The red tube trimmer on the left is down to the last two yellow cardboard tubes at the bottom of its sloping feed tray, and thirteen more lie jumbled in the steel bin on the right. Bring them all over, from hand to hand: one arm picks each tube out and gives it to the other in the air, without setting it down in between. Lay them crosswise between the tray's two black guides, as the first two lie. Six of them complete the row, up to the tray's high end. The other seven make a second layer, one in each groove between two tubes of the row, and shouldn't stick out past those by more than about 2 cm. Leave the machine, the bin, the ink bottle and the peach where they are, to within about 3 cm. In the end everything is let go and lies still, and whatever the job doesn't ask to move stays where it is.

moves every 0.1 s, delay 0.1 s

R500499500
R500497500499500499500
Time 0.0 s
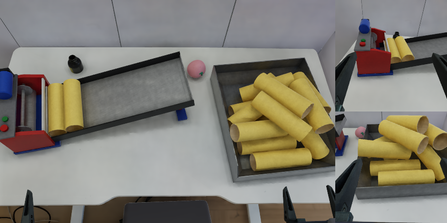C562 R583664286498503600600498502097 L414658282493494600600494507098

R499494500497500498500
R499490500495500497500
R499487501493500497500
R499484503492499497500
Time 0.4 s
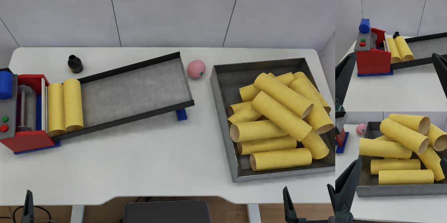C562 R582661286496508600600495504097 L414658282493494600600494507098

R499482504491499496500
R497480506489498495500
R497477509488498496500
R499476513488499496500
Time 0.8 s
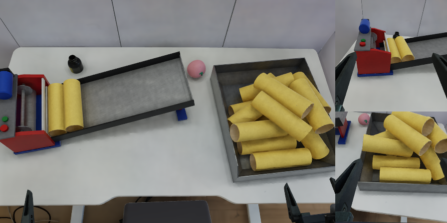C562 R580653288493523597599489510097 L414658282493494600600494507098

R499476516487498496500
R502476520486498497500
R501476524486497497500
R502477527485496498500
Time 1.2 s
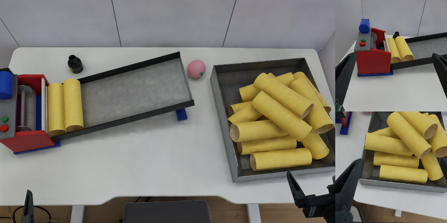C562 R579644295490541591598486517097 L414658282493494600600494507098

R500480531485493499500
R506482535485495500500
R509486538485496501500
R511489541486496502500
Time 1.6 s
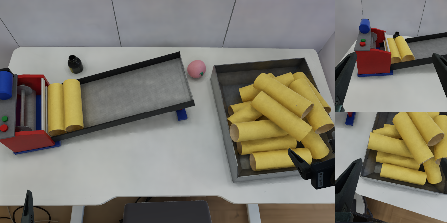C562 R578637307481559579594489531097 L414658282493494600600494507098

R513494542486495503500
R516499543487495504500
R518503543487496504500
R519507542488496505500
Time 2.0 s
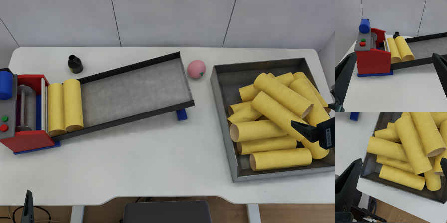C562 R581636321472570566591497541097 L414658282493494600600494507098

R520511541489496506500
R522516539489497507500
R523519536490498508500
R524521533492498508500
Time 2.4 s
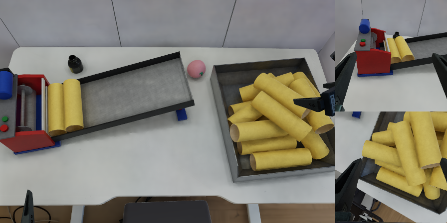C562 R586640337462576552587512548097 L414658282493494600600494507098

R523523529493498508500
R522525526493499507500
R521525522493499507500
R520524519495499507500
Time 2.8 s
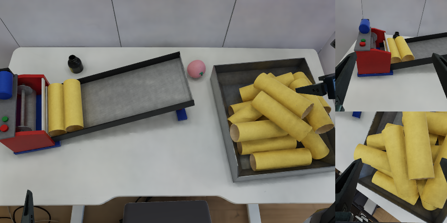C562 R591649348451577542583525550097 L414658282493494600600494507098

R520523516496500507500
R518521512496500506500
R515518509497501505500
R513515507498501504500
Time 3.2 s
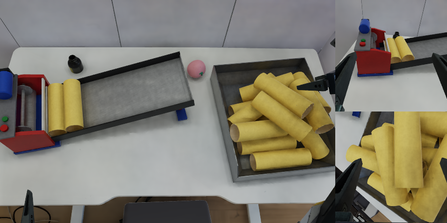C562 R596657354444575535579535551097 L414658282493494600600494507098

R511511504499501503500
R509506502
R507503500
R506500500
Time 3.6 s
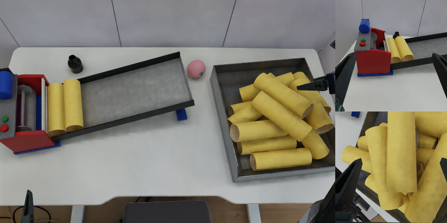C562 R598661356441573534577539550097 L414658282493494600600494507098

R505500499
R506500500
R505500499
R504500500
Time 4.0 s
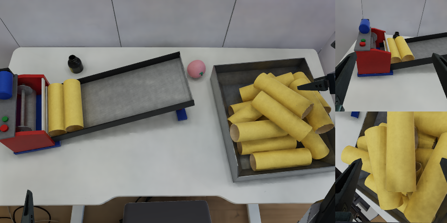C562 R599661356441573534578539550097 L414658282493494600600494507098

R502500499
hold
hold
hold
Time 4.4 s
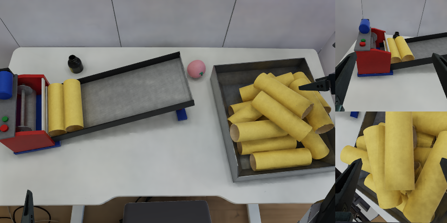C562 R599661355441573535578539549097 L414658282493494600600494507098

hold
R496510500500500500473 L500486502499500502481
R492520499500500500472 L500472504497500503481
R487525496499499501485 L501463509497500505489
R483525496 L501463512496500507500
